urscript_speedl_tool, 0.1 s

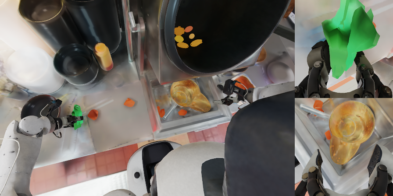R 423 739 248, -66 70 26, 37 0 93, 91. L -325 827 115, 46 85 27, 80 -53 29, 39. Camera 870, 6 96 28, 100 -6 0

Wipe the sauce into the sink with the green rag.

speedl(in_tool([0.000, 0.000, 0.000, 0.00, 0.00, 0.00]), a=5) # right
rq_move(61) # right
speedl(in_tool([-0.012, 0.110, 0.092, 0.07, 0.01, -0.08]), a=5) # left
rq_move(184) # left
